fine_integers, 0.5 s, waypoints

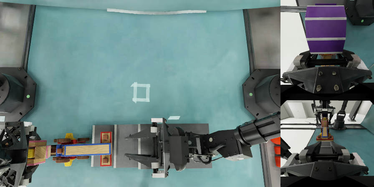R -165 27 125, -1 98 -18, 100 1 0, 37. L -180 284 137, -1 -2 -100, 100 3 -1, 63. Camera -131 8 668, 21 -1 -98, 0 -100 1
-16455,2659,12544,-13351,-13459,-11094,3714,-17985,28407,13730,21809,22561,-314,6260

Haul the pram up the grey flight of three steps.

-16979,5442,12142,-13153,-13619,-10804,3718,-17473,28434,13445,21625,22606,-67,2146
